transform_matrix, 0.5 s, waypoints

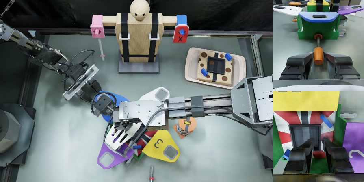R 2 49 38, 0 0 -100, -78 62 0, 15. L 121 153 24, -60 -72 -35, -77 63 2, 21. Camera -176 27 808, 40 0 -92, 2 -100 0
right matrix: -0.624 -0.781 0.004 0.002 -0.781 0.624 0.005 0.049 -0.006 0.000 -1.000 0.038; gripper: 0.015
left matrix: -0.212 -0.774 -0.597 0.121 -0.281 0.633 -0.721 0.153 0.936 0.016 -0.352 0.024; gripper: 0.021

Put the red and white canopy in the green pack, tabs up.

right matrix: -0.626 -0.780 0.003 0.000 -0.780 0.626 -0.003 0.049 0.000 -0.004 -1.000 0.034; gripper: 0.016
left matrix: -0.212 -0.765 -0.608 0.108 -0.277 0.643 -0.714 0.140 0.937 0.017 -0.349 0.023; gripper: 0.000
